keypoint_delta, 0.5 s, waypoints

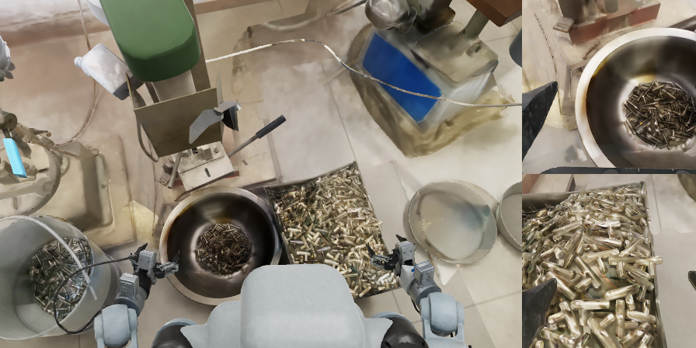R 372 1162 316, -24 58 78, 96 1 28, 101. L -307 1156 291, 16 58 80, 98 2 -21, 101. Camera 1542, 0 91 42, 100 0 0

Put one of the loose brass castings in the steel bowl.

L436445466
